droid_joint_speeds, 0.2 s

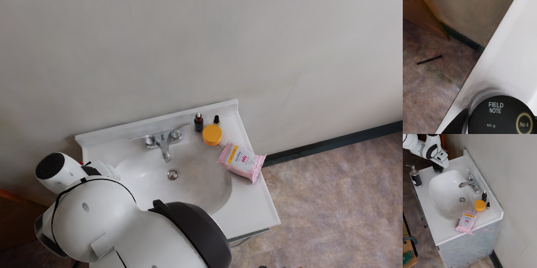R joints 1 18 24 -131 -15 147 53, 470 236 20, -3 1 -100, 47 -88 -2, 72. Camera 179 -40 894, 45 -12 -89, -30 -95 -2

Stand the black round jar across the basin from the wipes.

[0.02, -0.01, -0.02, -0.01, -0.01, 0.02, 0.02, 0.62]
